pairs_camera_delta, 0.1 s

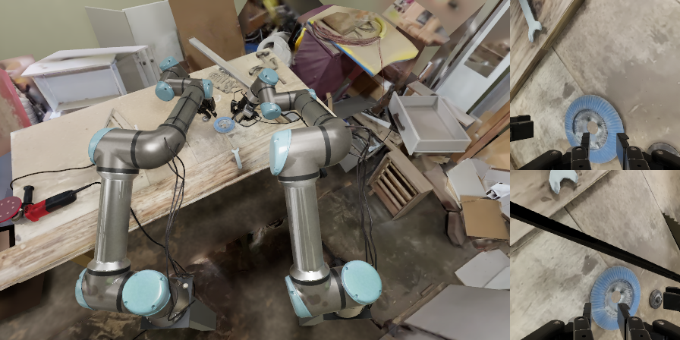R -88 -249 1310, -48 39 79, -85 -42 -31, 32. L -212 -270 1330, 48 55 68, -85 12 51, 32. Camera 1034, -2 -55 -84

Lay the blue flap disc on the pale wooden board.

R: position x=-2 y=+1 z=+2 rotation rx=-0.1 ry=+0.1 rz=+0.0 grip=+1 | L: position x=-1 y=+0 z=-2 rotation rx=-0.7 ry=+1.6 rz=+0.2
